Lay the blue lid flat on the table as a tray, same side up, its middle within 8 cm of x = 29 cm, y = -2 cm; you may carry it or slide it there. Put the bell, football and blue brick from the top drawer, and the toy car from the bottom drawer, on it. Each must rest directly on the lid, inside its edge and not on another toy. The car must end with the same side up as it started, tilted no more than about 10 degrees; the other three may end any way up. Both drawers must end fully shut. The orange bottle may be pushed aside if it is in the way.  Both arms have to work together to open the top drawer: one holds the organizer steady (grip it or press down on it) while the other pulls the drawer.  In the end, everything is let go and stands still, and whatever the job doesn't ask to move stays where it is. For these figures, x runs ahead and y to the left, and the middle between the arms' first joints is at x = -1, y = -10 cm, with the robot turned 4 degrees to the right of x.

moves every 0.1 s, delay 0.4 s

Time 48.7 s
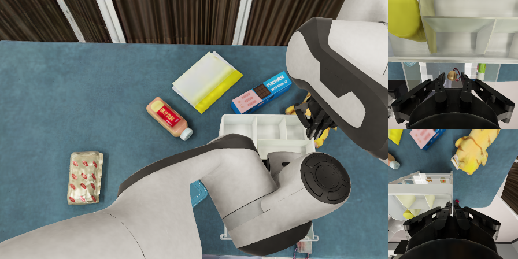C569 R568657305500594465600499498005e555551217 L542678265499600498600501499044e451553224

hold
L500498499
L500498499
L500498499
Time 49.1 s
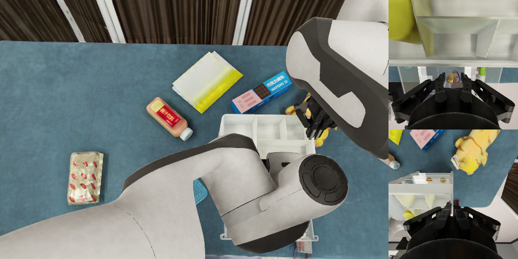C569 R568657305500594465600499498005e555551217 L543680266499600499600501499044e451553225

L500498499
L500498499
L500498499
L500498499
L500498499
L498497497
